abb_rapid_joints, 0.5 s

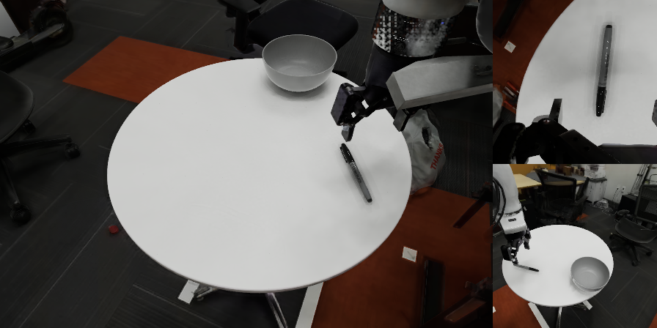R joints -6 9 2 -146 -5 156 54, 452 -24 99, -1 -1 -100, 82 58 -1, 88. Camera 484 402 492, 27 -57 -78, -92 -39 -3
MoveAbsJ [-6.0,9.4,2.3,-146.3,-4.6,156.1,54.1], vmax, fine, tool0;
g_MoveTo 87.5;

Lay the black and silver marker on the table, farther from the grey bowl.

MoveAbsJ [-5.4,11.2,2.5,-145.1,-4.1,156.9,56.4], vmax, fine, tool0;
